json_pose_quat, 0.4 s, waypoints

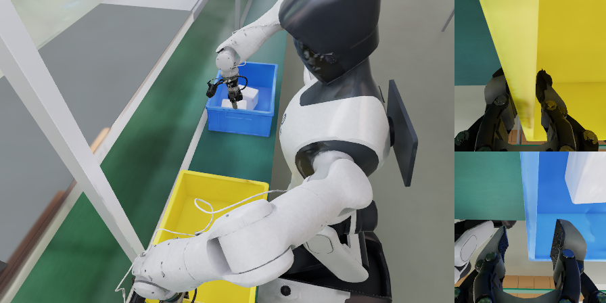R 341 -420 200, -18 -1 -98, 4 -100 0, 54. L 342 458 137, -15 0 -99, 0 -100 0, 13. Camera 176 645 1042, 13 -66 -74, -98 -19 0
{"right": {"position": [0.341, -0.420, 0.200], "rotation": [0.002, 0.996, 0.019, -0.090], "gripper": 0.054}, "left": {"position": [0.342, 0.458, 0.137], "rotation": [0.000, -0.997, -0.001, 0.073], "gripper": 0.013}}

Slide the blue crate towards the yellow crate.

{"right": {"position": [0.330, -0.422, 0.139], "rotation": [0.002, 0.996, 0.019, -0.089], "gripper": 0.055}, "left": {"position": [0.342, 0.457, 0.138], "gripper": 0.000}}
